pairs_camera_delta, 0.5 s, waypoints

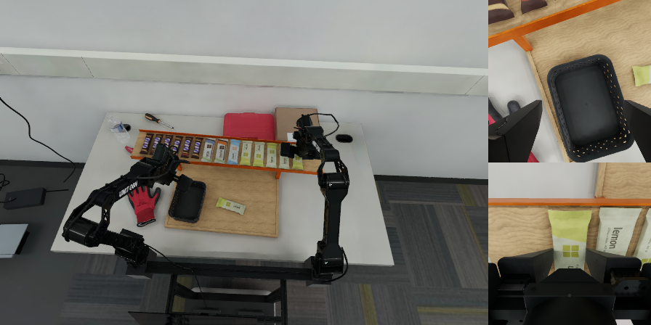R 249 -23 1210, -3 35 94, -100 -9 0, 44. L -279 65 1067, 16 13 98, 90 38 -20, 64. Camera 1213, 3 -50 -86

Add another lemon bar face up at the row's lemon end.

R: position x=+0 y=+3 z=+5 rotation rx=-0.1 ry=+0.0 rz=+0.0 grip=+12 | L: position x=+0 y=+0 z=+0 rotation rx=+0.1 ry=+0.0 rz=-0.1 grip=+1
